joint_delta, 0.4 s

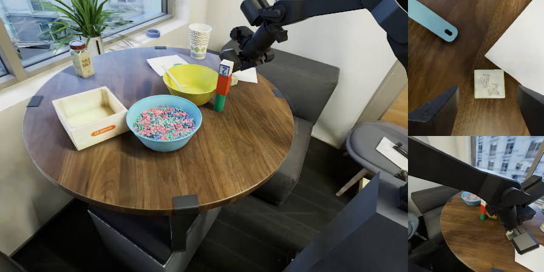R joints -17 132 109 -36 2 4, 542 -174 60, 48 -19 -86, -37 -93 0, 48. Camera 269 497 405, 35 -65 -67, -83 -55 10

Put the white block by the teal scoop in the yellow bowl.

R497500500500500500499
